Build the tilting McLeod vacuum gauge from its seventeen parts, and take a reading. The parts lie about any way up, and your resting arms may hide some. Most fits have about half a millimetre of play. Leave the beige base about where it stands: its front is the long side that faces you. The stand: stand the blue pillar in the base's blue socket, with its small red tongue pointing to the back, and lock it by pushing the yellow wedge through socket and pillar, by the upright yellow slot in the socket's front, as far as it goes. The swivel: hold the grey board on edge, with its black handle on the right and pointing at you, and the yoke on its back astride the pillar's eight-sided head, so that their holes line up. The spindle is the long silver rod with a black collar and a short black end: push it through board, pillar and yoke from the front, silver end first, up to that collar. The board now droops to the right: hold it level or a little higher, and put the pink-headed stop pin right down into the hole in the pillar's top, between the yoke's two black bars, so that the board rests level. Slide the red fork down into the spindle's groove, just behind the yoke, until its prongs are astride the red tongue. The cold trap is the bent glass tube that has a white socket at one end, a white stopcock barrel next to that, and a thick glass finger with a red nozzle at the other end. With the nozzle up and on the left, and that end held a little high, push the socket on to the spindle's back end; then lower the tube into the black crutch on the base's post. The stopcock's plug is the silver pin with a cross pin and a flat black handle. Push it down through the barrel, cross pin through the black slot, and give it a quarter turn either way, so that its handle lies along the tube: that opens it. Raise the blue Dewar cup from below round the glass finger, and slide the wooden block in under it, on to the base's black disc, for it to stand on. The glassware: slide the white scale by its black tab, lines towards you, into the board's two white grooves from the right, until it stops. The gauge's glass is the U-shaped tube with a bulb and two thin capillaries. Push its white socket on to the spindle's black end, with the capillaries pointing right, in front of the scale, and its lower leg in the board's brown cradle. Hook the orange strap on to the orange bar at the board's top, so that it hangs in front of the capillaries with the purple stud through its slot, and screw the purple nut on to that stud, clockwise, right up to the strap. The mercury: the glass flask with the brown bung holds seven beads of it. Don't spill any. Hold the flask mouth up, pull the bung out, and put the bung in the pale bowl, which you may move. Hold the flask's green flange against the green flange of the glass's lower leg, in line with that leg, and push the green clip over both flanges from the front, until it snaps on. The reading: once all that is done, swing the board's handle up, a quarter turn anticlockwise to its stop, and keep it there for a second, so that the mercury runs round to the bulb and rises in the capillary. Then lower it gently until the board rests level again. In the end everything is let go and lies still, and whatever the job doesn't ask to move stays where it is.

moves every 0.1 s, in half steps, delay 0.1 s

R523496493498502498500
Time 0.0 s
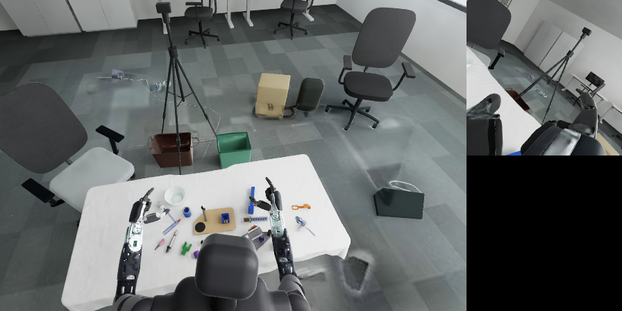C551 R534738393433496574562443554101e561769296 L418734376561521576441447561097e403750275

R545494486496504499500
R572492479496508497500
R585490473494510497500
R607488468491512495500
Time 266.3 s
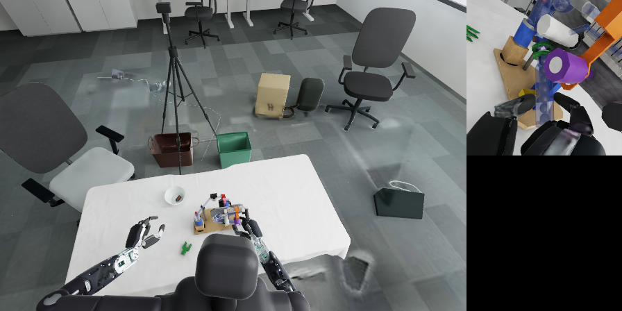C551 R504776366416522550530443576023e564773279 L423737350554539575442452567031e378693267

R492494499
R492494499
R492494497
R492494497
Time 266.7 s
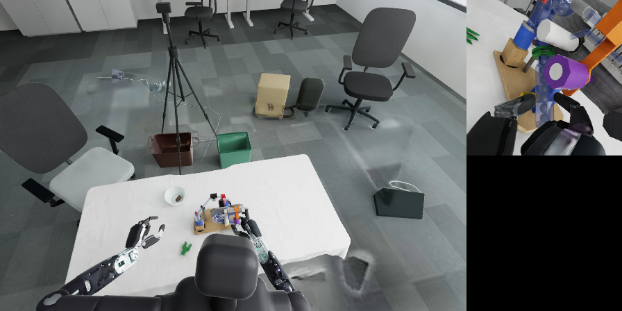C551 R503776365416522550530443576023e564773279 L423737350554539575442452567031e378693267

R492496497
R496496499
R498498498
hold
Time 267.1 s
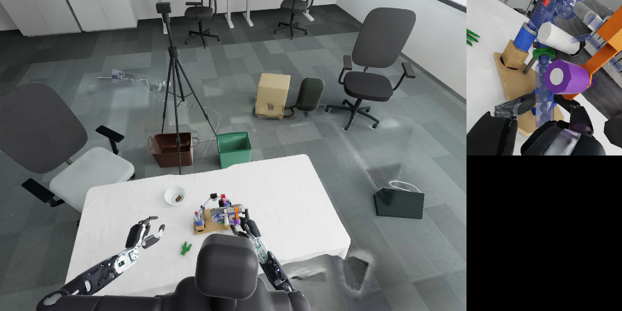C551 R502775365416522550530443576023e563774279 L423737350554539575442452567031e378693267

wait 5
L503508496503508508500
L505516493508516517500
L507524491511524527500
L509528489512530533500
L510534485517536540500e497528494
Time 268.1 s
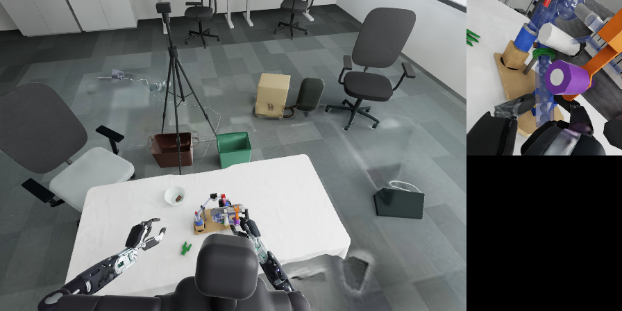C551 R502775365416522549530443576023e563774279 L424740348558543569461440570031e378695267

L512538482520540544500e497534494
L512544480520540546500
L514544482520544550500
L516542482520546550500
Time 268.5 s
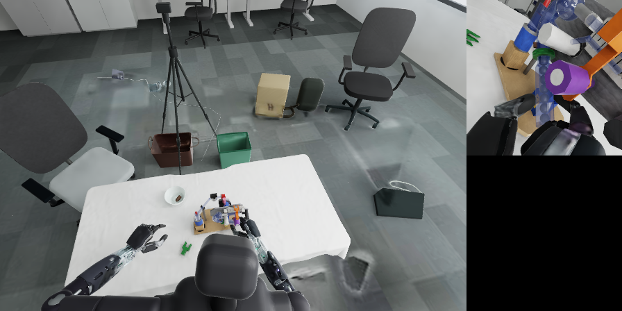C551 R502775365416522549530443576023e563774279 L427749344561554558506424565032e377699268

L514542482522546550500
L516542482522546550500e501520512
L516542482522546550500e501520512
L516540484522546548500
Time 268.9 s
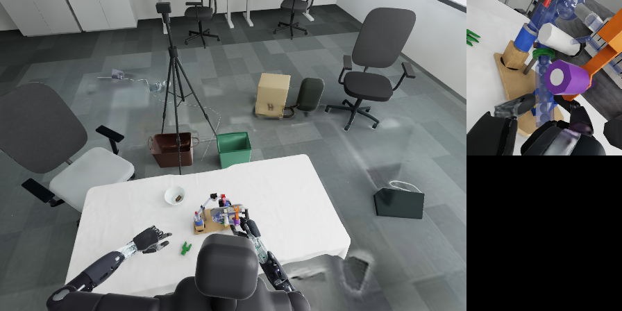C551 R502775365416522549530443576023e563774279 L430758339556568548554427542032e378701271

L516542482520546550500
L518540482520546550500
L520540479522546550500
L520540481522546550500
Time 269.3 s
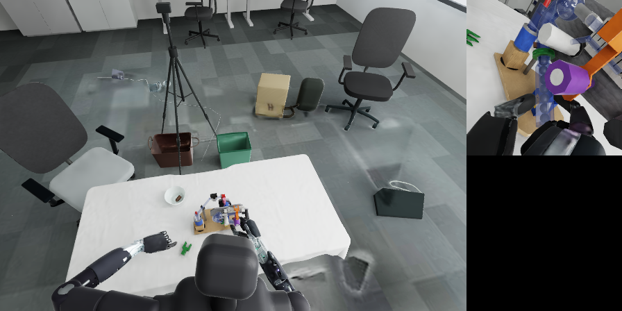C551 R502775365416522549530443576023e563774279 L433767335542580543586450507032e378703275

L520540481520546548500
L518534484517540542500
L516530484517536538500
L514526486514530531500
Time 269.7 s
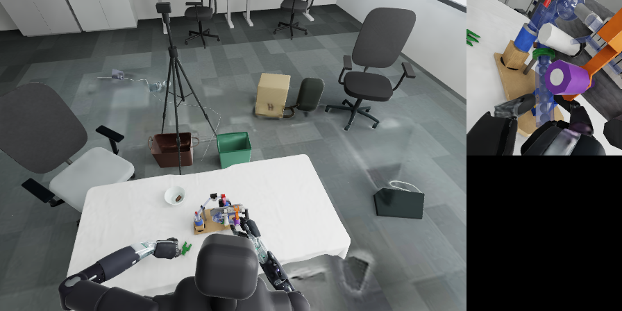C551 R502775365416522549530443576023e563774279 L436775332527585545595483473032e380705280

L513522488509524525500
L507512493504514514500
L504502498
hold
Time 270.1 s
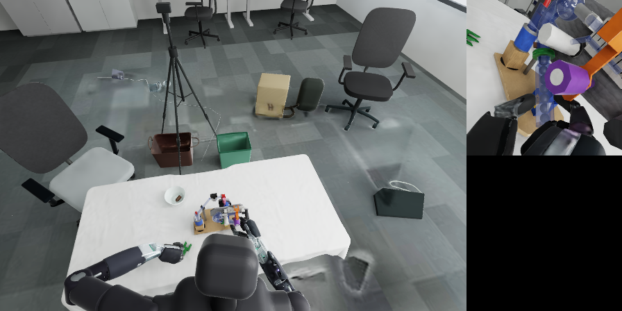C551 R502775365416522549530443576023e563774279 L438779330521586546592499460032e381706284

hold
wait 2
L502518504
L505534511
L510546517
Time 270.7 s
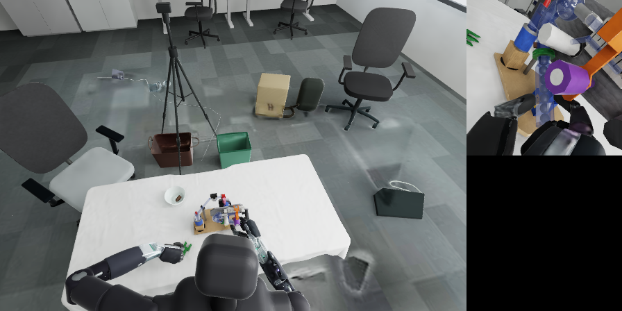C551 R502775365416522549530443576023e563774279 L438781331521586546591499460032e381708285

L512550519
L512544515
L509536511
L507526509
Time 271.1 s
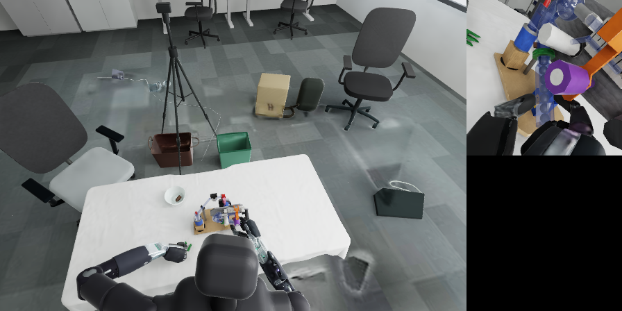C551 R502775365416522549530443576023e563774279 L440790334521586546591499460032e384715288

L505522507
L505516507
L503514506
L502508502502500498465
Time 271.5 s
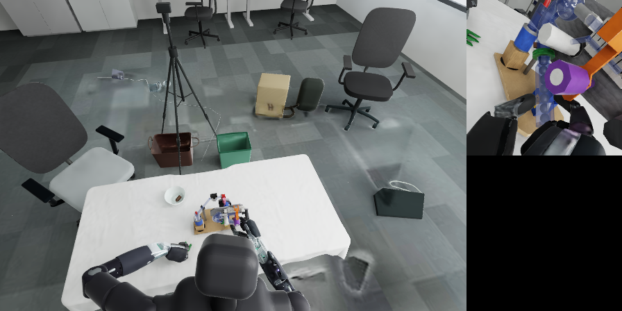C551 R502775365416522549530443576023e563774279 L441794335521586546591499460032e385719289

L502502500502498500465
L502502498500498500488
L500502498498500500489
L500502498498500500489
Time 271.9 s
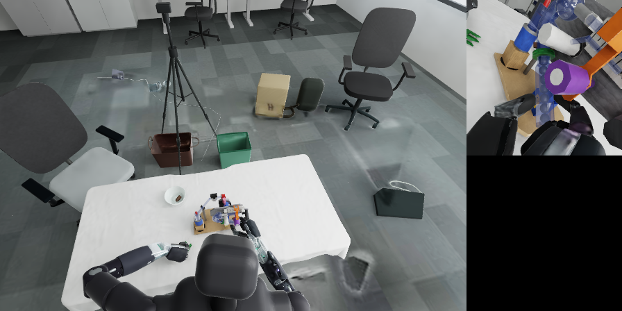C551 R502775365416522549530443576023e563774279 L441794336521586547592499460015e386719290

L500502500498500500489
hold
hold
hold
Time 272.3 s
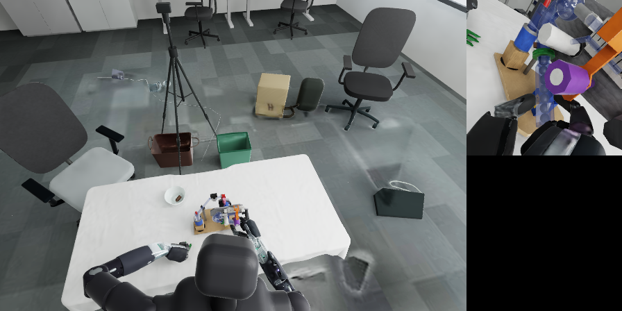C551 R502775365416522549530443576023e563774279 L441795336521586546592499460015e386719290

hold
L500486500
L500470500
L509458505501496494490
L517458508501494490490
L535460510500490480490
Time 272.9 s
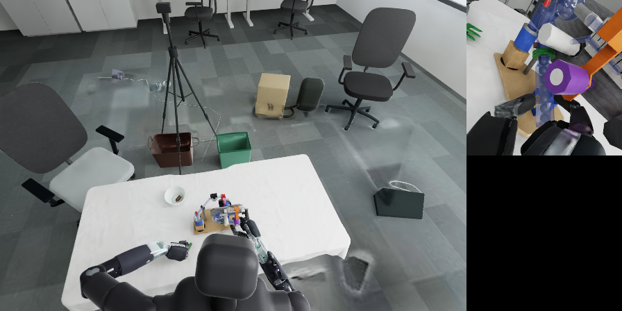C551 R502775365416522549530443576023e563774279 L442789336523586546592496461015e385717289

L550460514498486470490
L571454517497480460490
L581448518497478456490
L593442519498476450490
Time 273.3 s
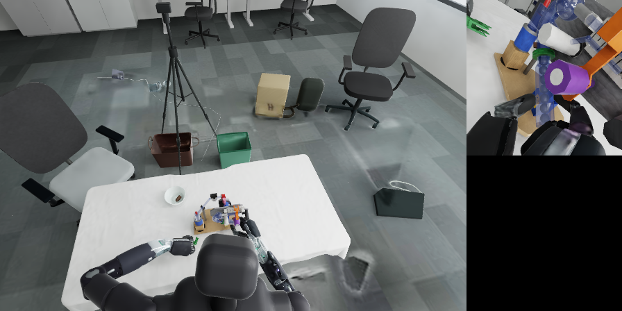C551 R502775365416522549530443576023e563774279 L454780339536580548593474473015e386720288

L599438520497474446490
L593442519496476448490
L585450518494478454490
L572464515495480460490
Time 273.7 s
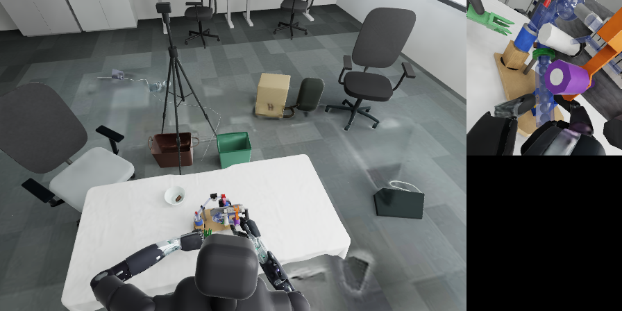C551 R502775365416522549530443576023e563774279 L473769343553565554581442491015e390730288

L564474512498482464490
L554492511498484470490
L550506510497486472490
L539510507497490478490
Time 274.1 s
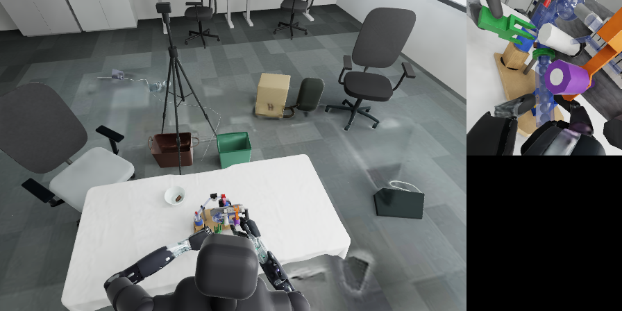C551 R502775365416522549530443576023e563774279 L485765345561552560565424501015e397740289

L533510506498492484490
L519506504499496492490
L506502499
hold
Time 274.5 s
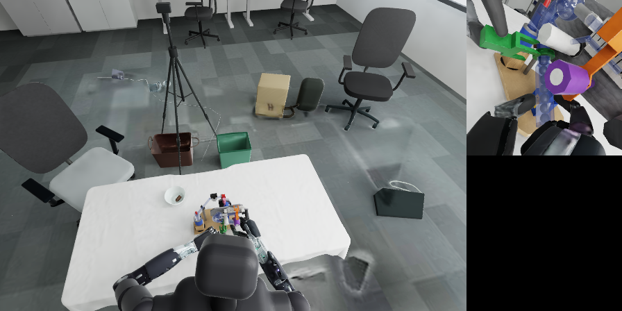C551 R502775365416522549530443576023e563774279 L490766346562548562557418505015e402745289

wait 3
L500498500502500498490
L500498500502502498490
L500500504
L499502510
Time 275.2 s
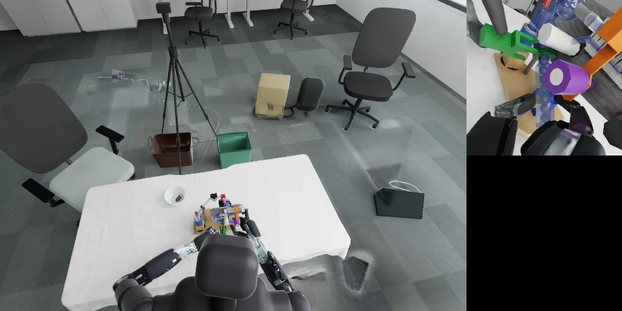C551 R502775365416522549530443576023e563774279 L490766346563547562556418504015e402745288

L499500508
L499496508
L499496510
L501496510
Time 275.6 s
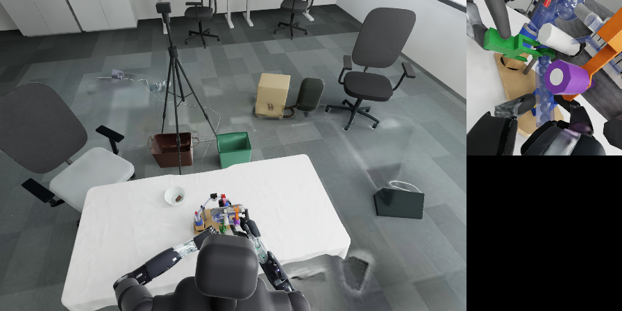C551 R502775365416522549530443576023e563774279 L490767348563547562557418504015e402745289

L501496508
L501496510
L499498508
L501498510
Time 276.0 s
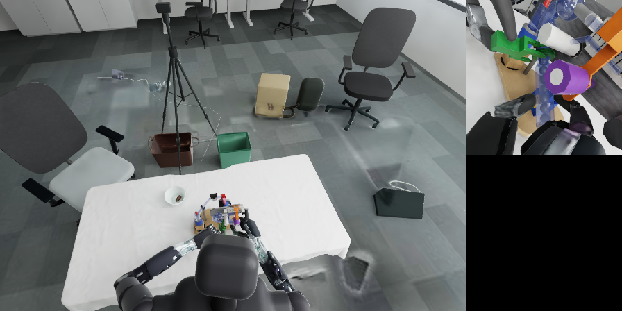C551 R502775365416522549530443576023e563774279 L490767349563547562557418504015e403745290

L499496510
L501496508
L499498510
L500498512
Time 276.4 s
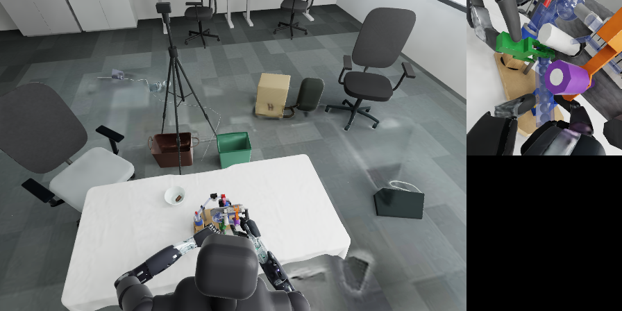C551 R502775365416522549530443576023e563774279 L490767350563547562557418504015e403744291

L499498510
L497500510
L498500512
L497500510502500500490
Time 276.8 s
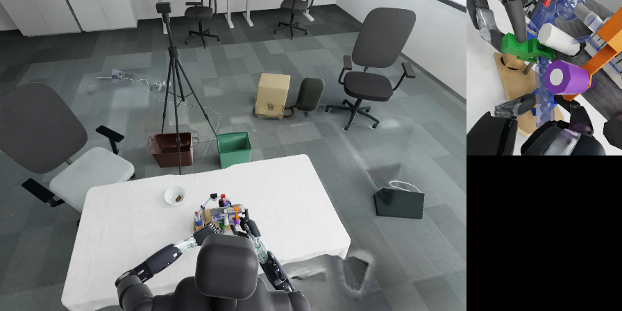C551 R502775365416522549530443576023e563774279 L490766352564546561556417504015e404744292

L497500510
L497500510
L497500510
L497500510
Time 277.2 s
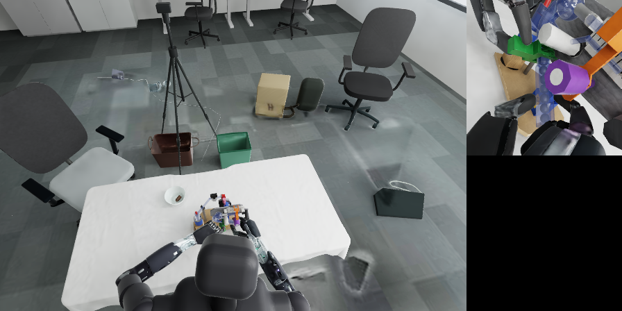C551 R502775365416522549530443576023e563774279 L489766354564546562556417503015e404744293

L497500510
L499500510
L499500508
L497498506
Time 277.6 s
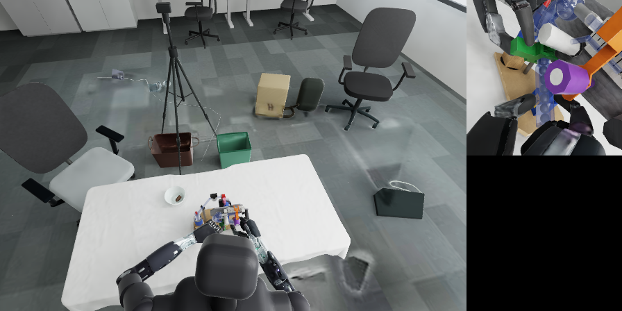C551 R502775365416522550530443576023e563774279 L489766355564546561556417503015e404744293

L497498506
L497498506
L497498506
L497500506
L497500506
L497498506
L497498506502498500524
L497498506502498500524
L497498506500498500515
L500498504500500500505
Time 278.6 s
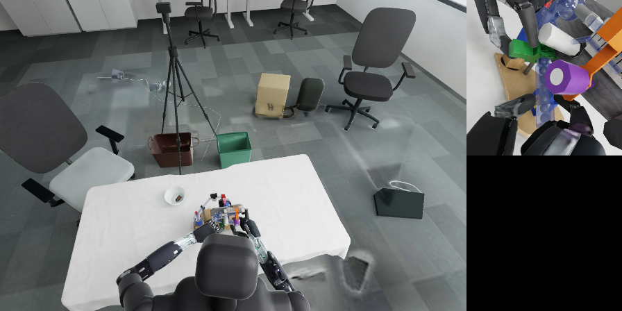C551 R501775365416522549530443576023e563774279 L489766355564546562556418503025e404744293

hold
hold
hold
L491486491
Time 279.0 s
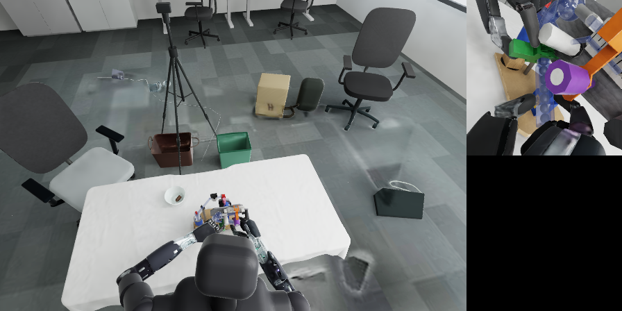C551 R501775365416522549530443576023e563774279 L489766355564546562557418503026e404744293

L482472482
L473462475
L468458470
L477476481
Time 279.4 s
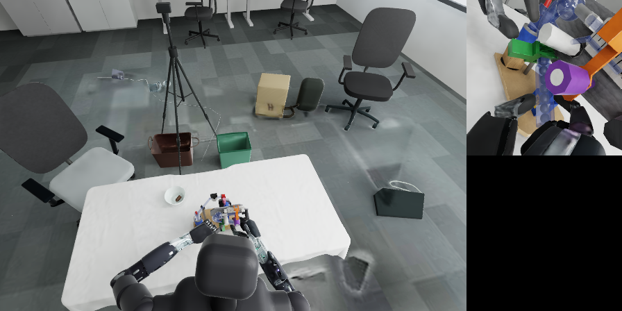C551 R502775365416522549530443576023e563774279 L485760352564545562556417502026e400741291

L491496493
hold
hold
L498488498490492497506
L496476499479486495506
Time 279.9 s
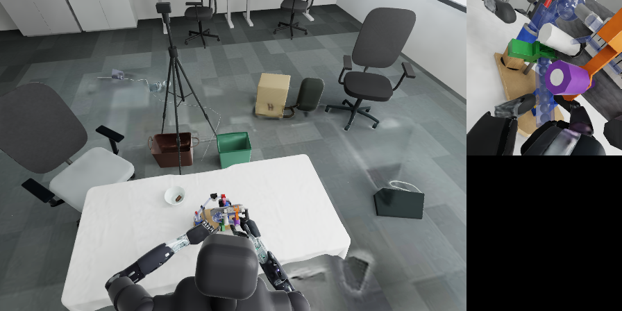C551 R502775365416522549530443576023e563774279 L484757350563546562556417505026e398740289

L492462501469480492505
L490456503463476493500
L489448509456472489500
L488444514450468488500
